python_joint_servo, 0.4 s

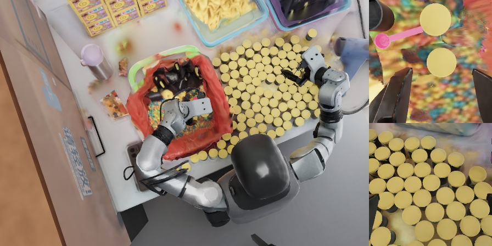R joints -30 -44 -30 -20 -10 77 80, 303 -270 170, 70 34 -62, 38 -92 -8, 82. L joints -100 64 -93 -10 -44 35 -52, 266 85 87, -6 -34 -94, -99 13 1, 45. Camera 84 178 1325, 13 -5 -99, -34 -94 0
right.servo_j([-0.515, -0.773, -0.523, -0.356, -0.170, 1.350, 1.392])
right.gripper.move(0.082)
left.servo_j([-1.742, 1.114, -1.621, -0.171, -0.765, 0.613, -0.899])
left.gripper.move(0.045)

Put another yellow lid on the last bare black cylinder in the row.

left.servo_j([-1.629, 1.051, -1.682, -0.093, -0.720, 0.519, -0.795])
left.gripper.move(0.046)
